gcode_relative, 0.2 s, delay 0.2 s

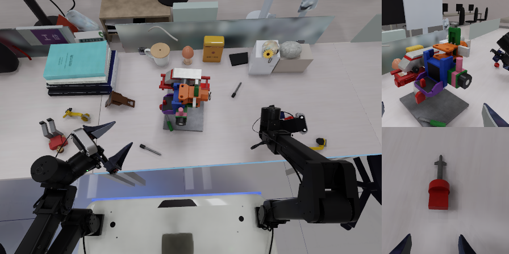R 348 -424 55, 47 -63 -62, -87 -20 -46, 43. L 244 162 250, 64 -77 0, -77 -64 -1, 86. Camera 32 -29 793, 39 -3 -92, -4 -100 1

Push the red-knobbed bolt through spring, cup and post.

T1 G91 G1 X0.6 Y-0.3 Z-0.3 A0.0 B0.0 C0.0 S43.0
T2 G91 G1 X0.0 Y0.0 Z0.0 A0.0 B0.0 C0.0 S86.4
